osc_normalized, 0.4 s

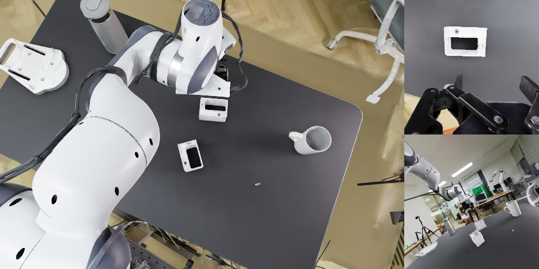R 688 -10 173, 0 -1 -100, -40 92 -1, 87. Camera 400 -163 964, 18 9 -98, 47 -88 0

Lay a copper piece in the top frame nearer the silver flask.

[0.000, -0.002, 0.000, 0.000, 0.000, 0.000, -1.00]
